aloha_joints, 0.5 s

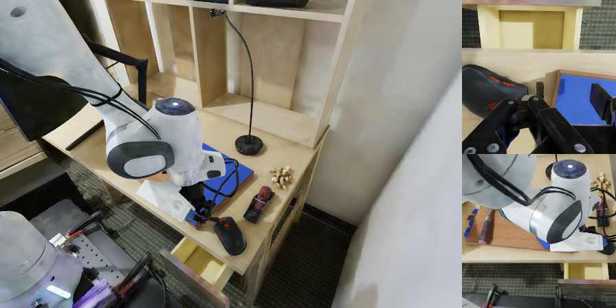R joints -21 -1 -8 -162 4 161 -34, 320 -178 73, 0 1 -100, -2 100 1, 54. Camera 82 -477 616, 61 44 -65, 58 -82 -1
[-0.368, -0.019, -0.132, -2.830, 0.064, 2.815, -0.602, 0.61]

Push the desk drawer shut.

[-0.477, 0.015, -0.244, -2.884, 0.105, 2.909, -0.873, 0.61]
